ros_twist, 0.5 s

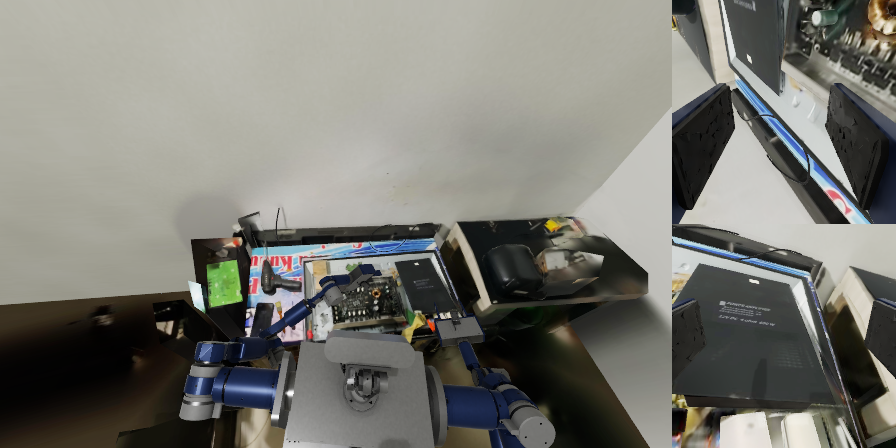R 391 -390 153, 94 2 -35, 12 -96 27, 86. L 506 -93 137, 45 -68 -58, -19 57 -80, 49. Camera -90 54 1206, 64 4 -77, 7 -100 1

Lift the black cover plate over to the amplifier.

right_twist: {linear: {x: 0.000, y: 0.000, z: 0.000}, angular: {x: 0.00, y: 0.00, z: 0.00}}
right_gripper: {position: 0.086}
left_twist: {linear: {x: 0.028, y: -0.066, z: 0.034}, angular: {x: -0.28, y: -0.07, z: -0.16}}
left_gripper: {position: 0.050}
